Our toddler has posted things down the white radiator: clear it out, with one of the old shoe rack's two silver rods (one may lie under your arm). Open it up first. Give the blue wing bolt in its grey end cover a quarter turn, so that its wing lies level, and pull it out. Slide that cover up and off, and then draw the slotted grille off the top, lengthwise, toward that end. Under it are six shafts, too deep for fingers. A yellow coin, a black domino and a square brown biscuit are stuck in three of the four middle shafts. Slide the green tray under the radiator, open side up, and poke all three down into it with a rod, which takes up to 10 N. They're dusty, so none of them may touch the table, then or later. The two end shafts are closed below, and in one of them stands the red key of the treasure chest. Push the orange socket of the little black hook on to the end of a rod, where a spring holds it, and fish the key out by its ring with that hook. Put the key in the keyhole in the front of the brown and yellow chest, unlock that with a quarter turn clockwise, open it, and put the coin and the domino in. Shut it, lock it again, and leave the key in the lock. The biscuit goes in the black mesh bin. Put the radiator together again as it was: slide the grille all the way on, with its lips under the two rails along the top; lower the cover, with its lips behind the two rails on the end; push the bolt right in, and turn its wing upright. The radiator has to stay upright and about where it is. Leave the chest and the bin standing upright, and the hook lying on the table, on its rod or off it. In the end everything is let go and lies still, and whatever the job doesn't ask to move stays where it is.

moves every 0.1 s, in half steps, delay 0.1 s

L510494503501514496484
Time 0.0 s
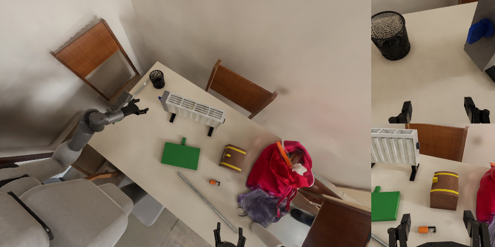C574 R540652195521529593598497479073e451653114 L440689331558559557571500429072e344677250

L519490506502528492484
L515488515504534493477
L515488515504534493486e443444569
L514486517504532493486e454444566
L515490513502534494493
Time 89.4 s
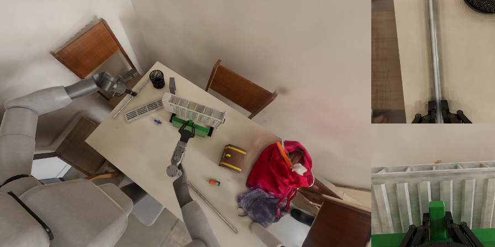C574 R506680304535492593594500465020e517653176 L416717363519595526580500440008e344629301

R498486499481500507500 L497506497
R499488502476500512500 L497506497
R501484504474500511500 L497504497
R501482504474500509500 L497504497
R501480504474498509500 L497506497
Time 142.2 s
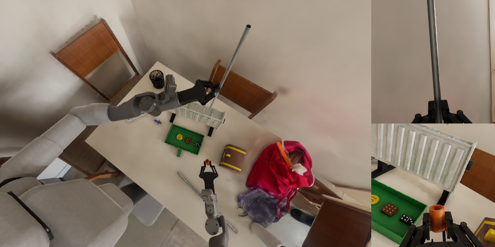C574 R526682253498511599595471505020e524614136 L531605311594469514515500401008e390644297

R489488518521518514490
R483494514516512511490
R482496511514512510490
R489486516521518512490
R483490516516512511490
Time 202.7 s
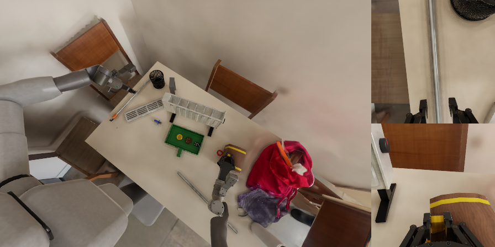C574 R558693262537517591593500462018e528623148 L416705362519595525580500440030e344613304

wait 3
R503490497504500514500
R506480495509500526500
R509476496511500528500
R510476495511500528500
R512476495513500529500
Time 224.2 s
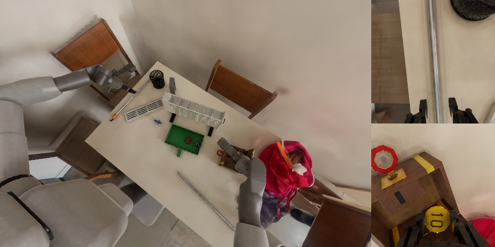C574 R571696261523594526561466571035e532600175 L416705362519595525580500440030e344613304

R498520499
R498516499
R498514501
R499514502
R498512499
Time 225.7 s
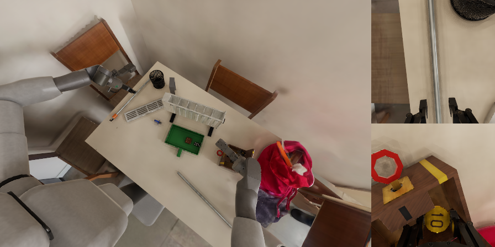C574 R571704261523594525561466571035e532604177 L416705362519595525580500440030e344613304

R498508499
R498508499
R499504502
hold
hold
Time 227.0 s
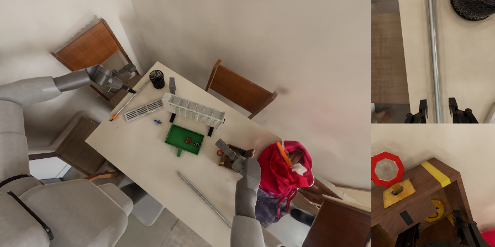C574 R570706261522594525561466571043e532604178 L416705362519595525580500440030e344613304

hold
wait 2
R500488500
R500476500
R502470501
R502468501
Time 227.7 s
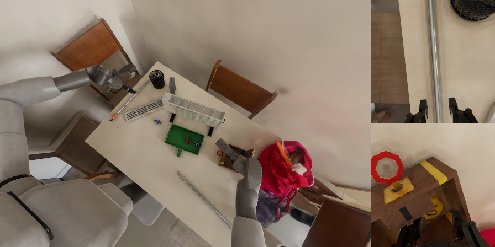C574 R570703261521594525562467571042e532603177 L416705362519595525580500440030e344613304

R501468498
R502468499
R502470499
R502470499
R502470499
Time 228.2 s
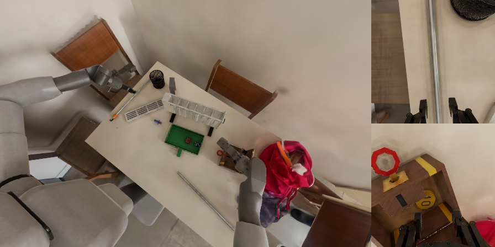C574 R570696261521594525562467571042e532600175 L416705362519595525580500440030e344613304

R502482499
R502494499
hold
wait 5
R469504514500494508500e499498510
R389510547494478529500e495494544
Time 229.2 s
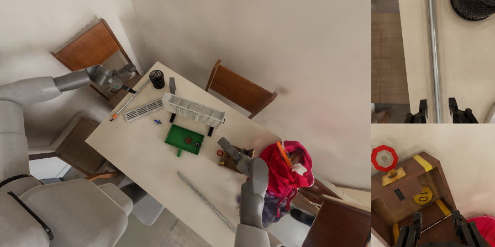C574 R569693262521594525561467572042e532599176 L416705362519595525580500440030e344613304

R298506579489460551500e486488585
R253492583487450559500e475488607
R273482557485450552500e471490600
R351480534490464535500e476494570
R442492514496486513500e489500530
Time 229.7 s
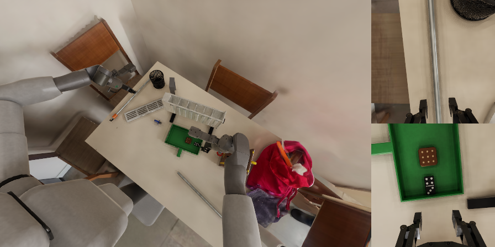C574 R520691276472595514539498592042e528597193 L416705362519595525580500440030e344613304

R491502502
hold
hold
hold
R498514501
R500524500
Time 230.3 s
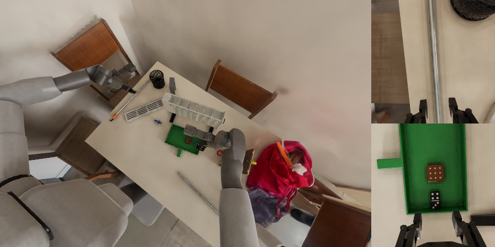C574 R516691277468594512537500593042e527597197 L416705362519595525580500440030e344613304

R500528500
R500526500
R501524498
R501522498
R500518500
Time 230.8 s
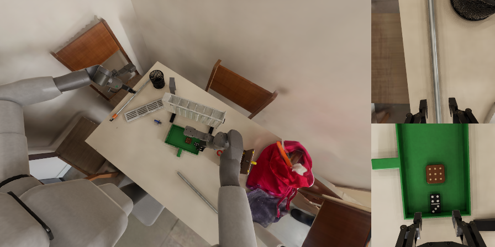C574 R516697277468594512537500593042e527599198 L416705362519595525580500440030e344613304

R500516500500500500492
R501516498500500500492
R501516498498500499495
R500514500
R500512500
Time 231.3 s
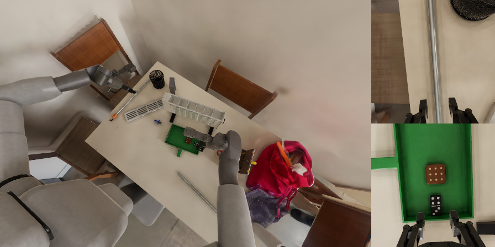C574 R516700277468594512537500593035e526601199 L416705362519595525580500440030e344613304

R502512499
R502512499
R500510500
R500510500
R500510500
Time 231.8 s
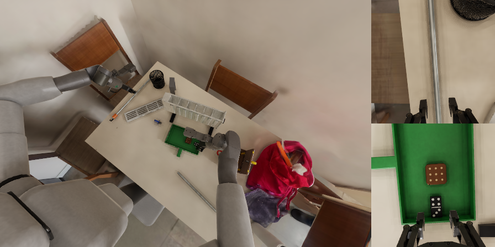C574 R516702277468594512537501593035e526603200 L416705362519595525580500440030e344613304

R502512501
R500512500
R501512498
R501510498
R500510500
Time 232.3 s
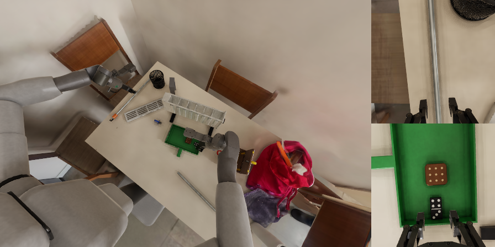C574 R516705277468594512537501593035e526604200 L416705362519595525580500440030e344613304

R500508500
R500506500
hold
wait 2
R502510501
R502516499
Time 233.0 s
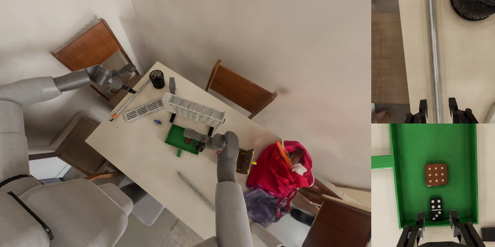C574 R516706278468594512537501593035e526605201 L416705362519595525580500440030e344613304

R501518498
R501516498
R500516500
R500516500
R500514500
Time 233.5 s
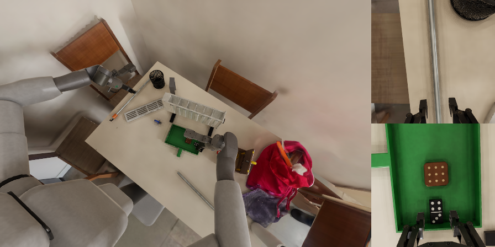C574 R516710277468594512537501593035e526607202 L416705362519595525580500440030e344613304

R501512498
R501510498
R500510500
R500508500502498501500
R500510500
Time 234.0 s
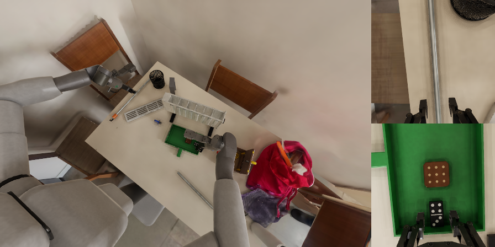C574 R516712277468594512536500593035e525608202 L416705362519595525580500440030e344613304

R501510498
R501508498
R500508500
R500508500
R500510500
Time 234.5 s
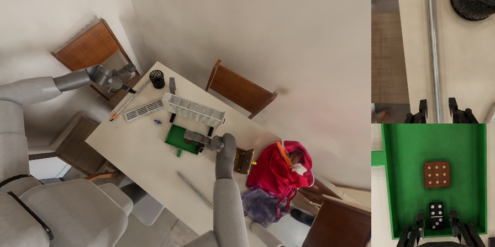C574 R516714277468594513536500593035e525609203 L416705362519595525580500440030e344613304

R500510500
R500508500
R501504498498500499494
R501502498498500499494
R501502498500500500488
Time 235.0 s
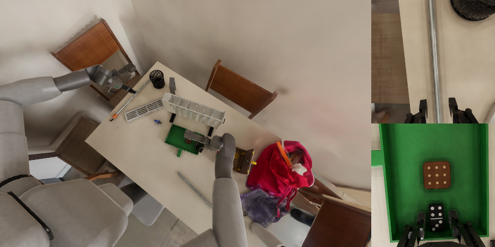C574 R516716277468594512536500593032e525610203 L416705362519595525580500440030e344613304

R501502498500500500488
R501502498500500500488
R501502498500500500489
R501500498500500500490
R501500498500500500494
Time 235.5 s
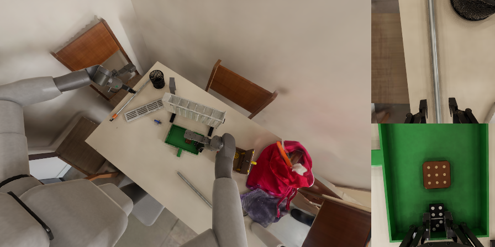C574 R516716278468594512536500593019e525610203 L416705362519595525580500440030e344613304

R499500498500500500494
R499500498500500500494
R501500498498500499504
hold
hold
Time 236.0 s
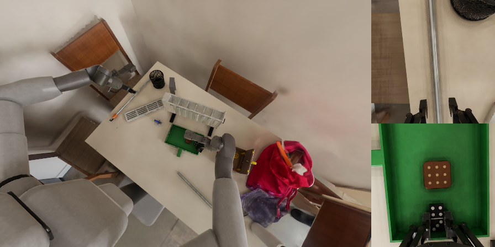C574 R516716277468594512536500593019e525610203 L416705362519595525580500440030e344613304

hold
hold
R500488500
R500476500
R499468502
R499466502
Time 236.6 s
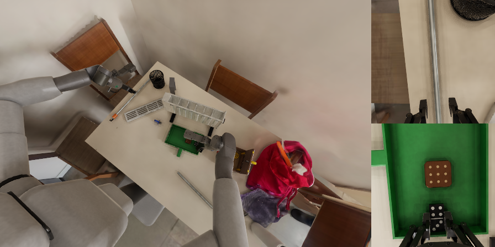C574 R516714277468594511536501593019e525609203 L416705362519595525580500440030e344613304

R499466504
R499464504
R499464504
R499470504
R498470506
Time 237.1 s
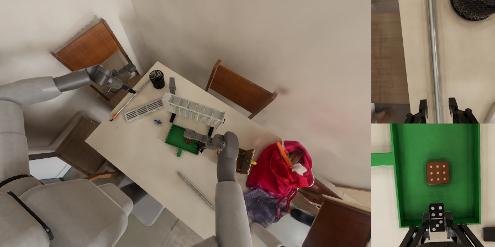C574 R516706277469594511536501593019e526604201 L416705362519595525580500440030e344613304

R497468503
R498464506
R499464504
R496464505
R497464503
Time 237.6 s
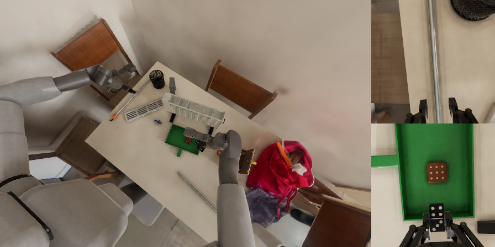C574 R516699277469594511536501593019e526601199 L416705362519595525580500440030e344613304

R497464503
R499470504
R498470506
R497468503
R499464504
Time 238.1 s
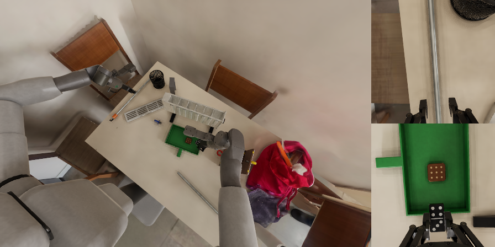C574 R516693277469594511536501593019e527597197 L416705362519595525580500440030e344613304

R499464504
R499464504
R497464503
R497464503
R496470505
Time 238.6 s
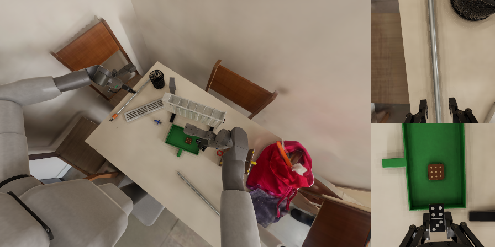C574 R516685277469594511536501593019e526594196 L416705362519595525580500440030e344613304

R499482504
R497492503e498488501
R498496501e498490501
hold
hold
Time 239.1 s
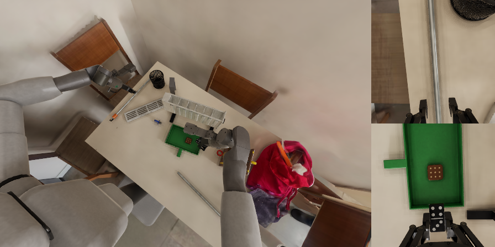C574 R516683277468594512536501593019e526592195 L416705362519595525580500440030e344613304

R497498503
R497498503
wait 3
R511502497503502497500e503500490
R542514485505508489500e510500472
R584528468510514480500e518502445
R616538450515518471500e523504421
R631540434518522466500e522508402
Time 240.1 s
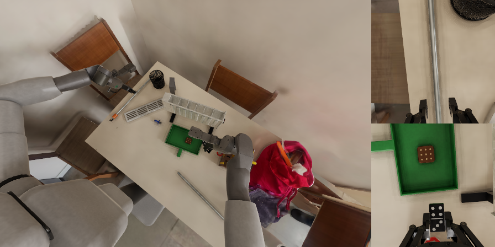C574 R528686274480596520541490591019e528592188 L416705362519595525580500440030e344613304

R630536425521522464500e517512390
R618528422523518463500e510518386
R598520426525514464500e503520388
R573510436526512468500e495524396
R550502450522508475500e490524412
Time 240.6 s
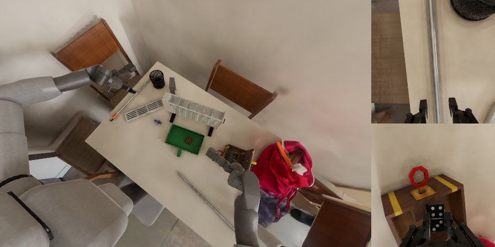C574 R559693258517590540546456578019e531595163 L416705362519595525580500440030e344613304

R531496465518504482500e490520435
R516494480512504489500e491512460
R503498488506502495500e495504482
hold
hold
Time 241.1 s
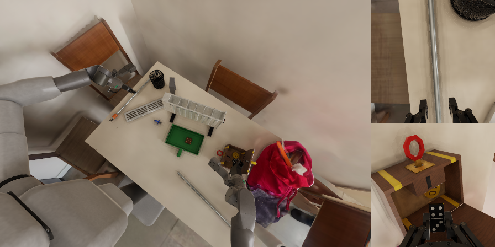C574 R565693251529582549542443570019e530599150 L416705362519595525580500440030e344613304

hold
hold
R505510506
R507520512
R506518508
R506518508e504522507
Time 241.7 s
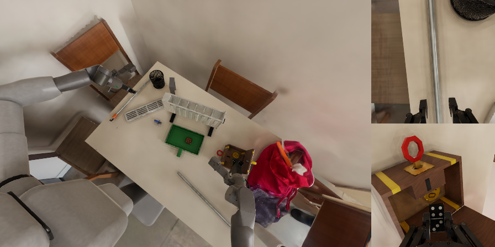C574 R565694253529582550542442570019e530599152 L416705362519595525580500440030e344613304

R507518510e504528507
R507522506
R507520506
R505516510
R504516507
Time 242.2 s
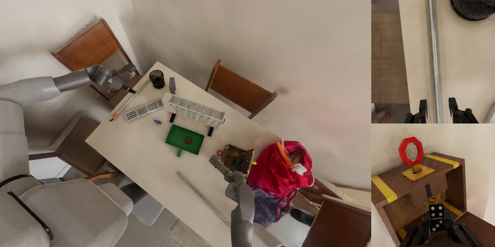C574 R567698255529582550542442570019e531603155 L416705362519595525580500440030e344613304

R505514506e502516507
R505512506e503518505
R503512503
R503512503
R502510507
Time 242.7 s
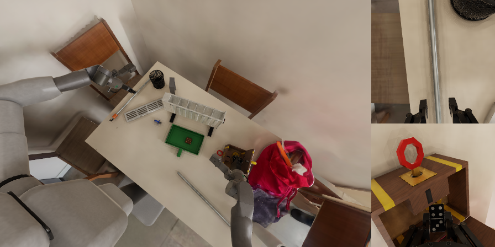C574 R568701256529582550542442570019e532605157 L416705362519595525580500440030e344613304

R503510505
R503510505
R503506503
R503506505
R503508505
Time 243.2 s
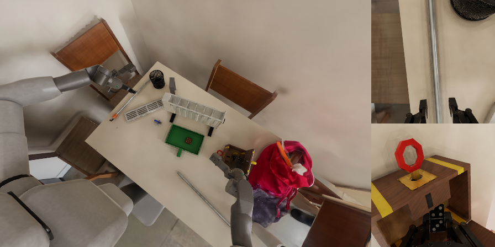C574 R569703257529582550542442570019e532605159 L416705362519595525580500440030e344613304

R503508505
R503508505
R503508505
R503510505
R503510505
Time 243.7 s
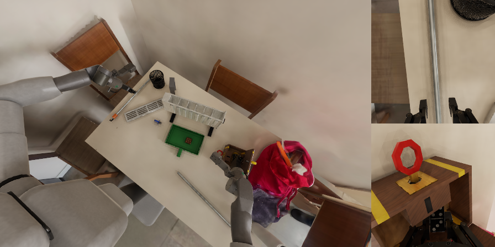C574 R569705259529582550542442570020e532606161 L416705362519595525580500440030e344613304

R501506504
hold
hold
hold
hold
R500500500498500499514
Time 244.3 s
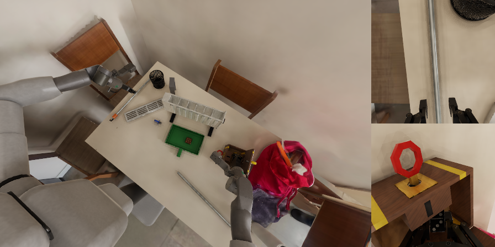C574 R569705259529582550542442570020e532606162 L416705362519595525580500440030e344613304

R500500500498500499506
hold
hold
hold
hold
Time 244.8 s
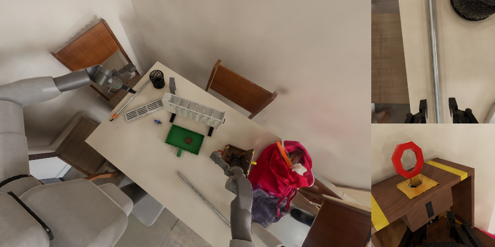C574 R569706259529582549542443571026e532606162 L416705362519595525580500440030e344613304

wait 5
R498492493
R493482488
R490476485
R493482490
R493482490
R489480487
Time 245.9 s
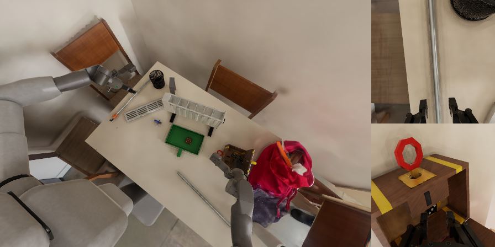C574 R568701257530582549541443571026e532605158 L416705362519595525580500440030e344613304

R490476485
R493482490
R493482490
R489480487
R489476487
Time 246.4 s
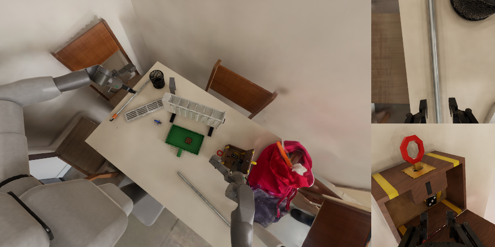C574 R567696254530582549541443571026e531604152 L416705362519595525580500440030e344613304

R492482491
R489482495504504507500
R485478496505506512500
R484470497506508514500
R485470500507508512500
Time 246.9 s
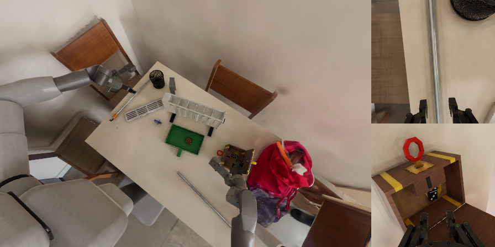C574 R564692251527583549547444569026e529603147 L416705362519595525580500440030e344613304

R487472501508508515500
R483472501510508517500
R485470502510510517500
R485474502506508514500
R487474501506508514500
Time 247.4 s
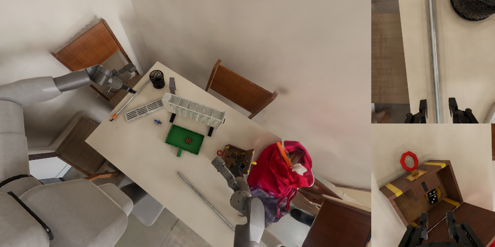C574 R560685251519583552560448561026e527604143 L416705362519595525580500440030e344613304

R485472502508510517500
R485472502510510517500
R485474502508508515500
R485476500508508515505
R485472502508508517505
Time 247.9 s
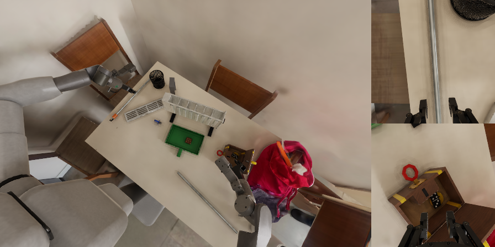C574 R557679251512582556571454553026e526604140 L416705362519595525580500440030e344613304

R485472500508510517500
R489474501506508514500
R485474500508508515500
R485472500508510517500
R485472500508510517500
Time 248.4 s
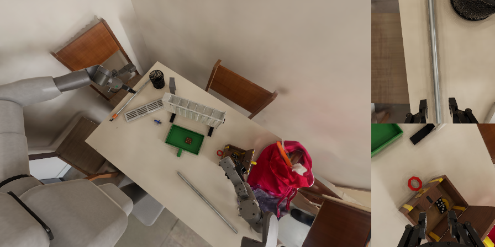C574 R553673251504580560581462544030e525605136 L416705362519595525580500440030e344613304

R487474502508508515500
R487474501508508515500
R485474500508510517500
R483470501508510517500
R485474500506508514500
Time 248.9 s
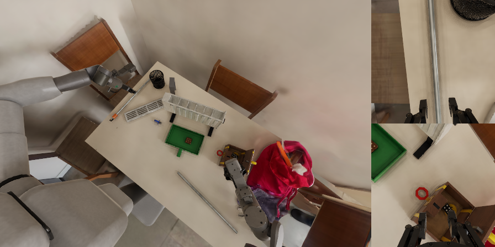C574 R549667251498576565590473535030e523606133 L416705362519595525580500440030e344613304

R485474500506508514505
R485474500508508517505
R485470502510510517500
R487474501508508515500
R487474501507508512500
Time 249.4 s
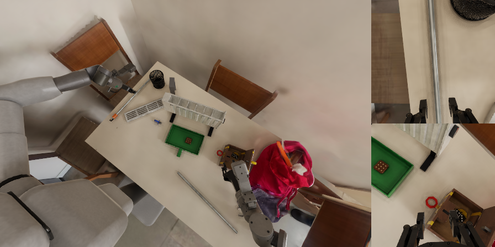C574 R546661251493571570595484526034e521607130 L416705362519595525580500440030e344613304

R485474500508510517500
R484470499510510517500
R488476499506508514500
R489476501508510517500
R489472501509512519500
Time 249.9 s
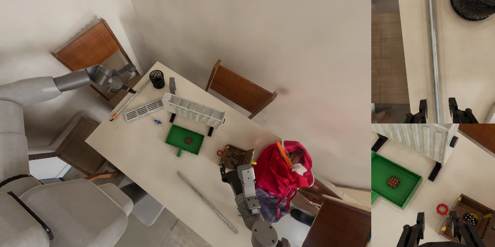C574 R542655251489566575598497518034e519608127 L416705362519595525580500440030e344613304

R488472497509512519500
R490472497512514524505
R495472496513516529505
R504478495512518531500
R508484494514518531500
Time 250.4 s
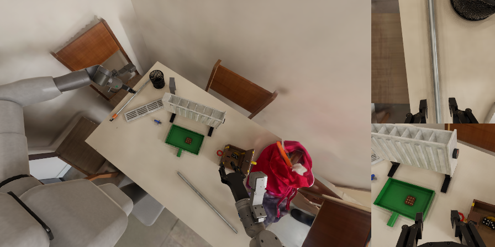C574 R540648251485555582598518506039e516611124 L416705362519595525580500440030e344613304

R517492492514518531500
R524498490511520532500
R528506489510518530500
R530510490511516526500
R523512492507512521500
